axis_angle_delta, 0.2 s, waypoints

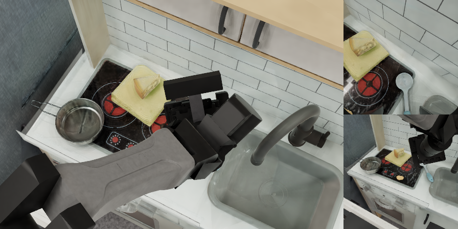R 402 -117 65, 62 31 -72, 57 -81 13, 60. Camera 92 -207 856, 37 19 -91, 45 -89 0

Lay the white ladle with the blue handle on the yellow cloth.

position: 0.3 -0.6 -1.8; rotation: 0.52 0.68 0.52 1.2; gripper: 6.0
